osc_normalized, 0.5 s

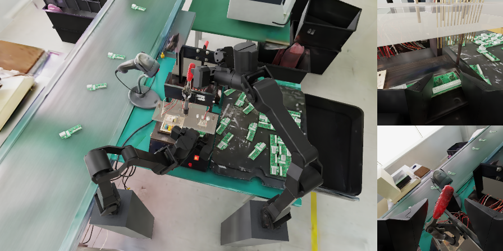R 381 7 393, 54 75 -38, 62 -66 -42, 50. L 305 -17 94, 81 -48 -33, -51 -86 -2, 34. Camera -142 12 942, 50 2 -87, 8 -100 2

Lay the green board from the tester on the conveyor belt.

[0.000, 0.000, 0.000, 0.000, 0.000, 0.000, -0.16, -0.026, -0.001, 0.020, 0.000, 0.003, -0.005, 0.36]
